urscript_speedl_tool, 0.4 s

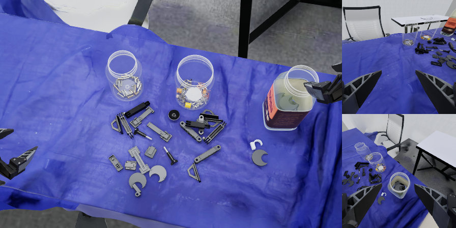R 337 725 413, -36 76 54, 83 0 55, 78. L -383 908 331, 49 57 66, 81 -1 -59, 80. Camera 1025, 0 91 41, 100 0 0

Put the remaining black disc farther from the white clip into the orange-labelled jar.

halt
